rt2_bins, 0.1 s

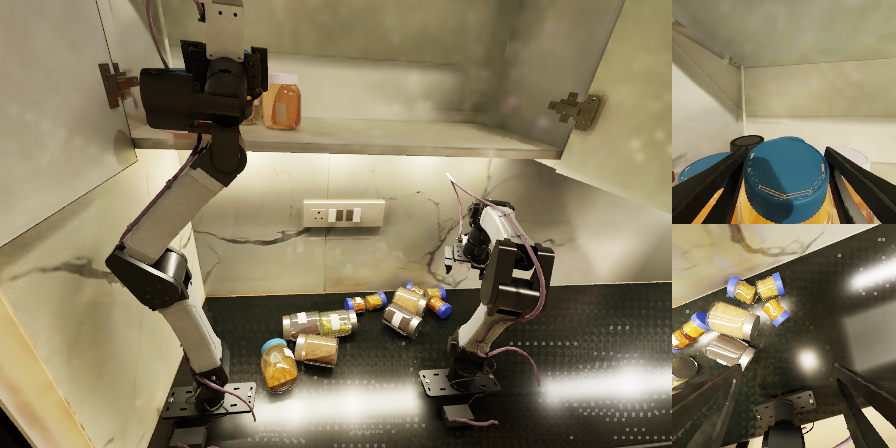R 220 -389 225, 23 -8 -97, -33 -94 0, 89. L 170 226 765, 92 12 36, 13 -99 -2, 76. Camera -455 107 758, 87 -13 -47, -11 -99 6

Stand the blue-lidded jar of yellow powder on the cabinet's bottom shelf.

0 128 128 128 128 128 128 0 130 129 125 129 133 129 156
